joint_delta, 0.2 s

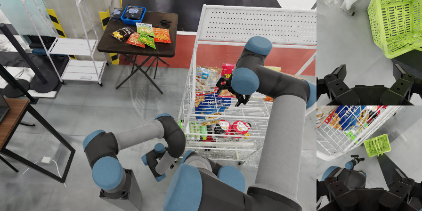R joints -204 -117 114 -87 -90 17, 329 -251 1212, 1 -1 -100, -66 -75 0, 85. L joints -236 22 88 -208 -107 -22, 269 -35 307, -17 -27 -95, -55 -77 32, 85. Camera -165 48 1849, 56 2 -83, 6 -100 2

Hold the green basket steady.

L458565375516498371500
